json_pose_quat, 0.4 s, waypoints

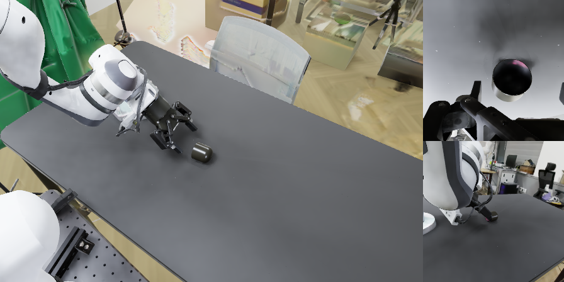R 513 104 51, 19 -68 -71, 97 25 1, 88. Camera 121 -305 748, 49 40 -78, 63 -77 0
{"arm": {"position": [0.513, 0.104, 0.051], "rotation": [0.303, 0.568, 0.731, -0.227], "gripper": 0.088}}

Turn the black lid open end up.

{"arm": {"position": [0.518, 0.056, 0.021], "rotation": [0.300, 0.578, 0.720, -0.240]}}
